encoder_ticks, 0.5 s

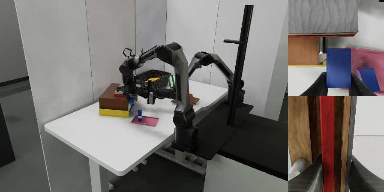R joints 56 139 -78 28 -61 -105, 416 129 123, 86 50 1, -1 -1 100, 26. L joints 3 98 -66 -22 52 79, 361 242 123, 18 -33 -93, -87 -49 1, 21. Camera -441 1112 636, 59 -71 -38, -77 -64 1
2685,3626,1164,2365,1358,857,26,2079,3167,1296,1792,2638,2949,21

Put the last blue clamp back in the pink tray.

2688,3626,1165,2372,1362,857,0,2106,3146,1313,1788,2651,2980,9
